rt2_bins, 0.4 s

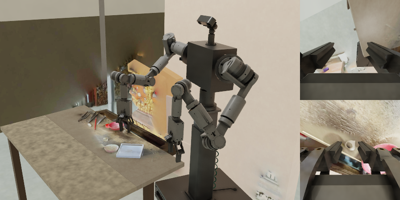R 496 -70 22, 0 0 -100, 77 -64 0, 40. L 395 466 103, 0 -3 -100, 0 -100 3, 74. Camera 941 1613 861, -32 -88 -34, -94 34 0

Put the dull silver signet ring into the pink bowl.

0 128 128 128 128 128 127 161 128 128 128 128 128 128 0
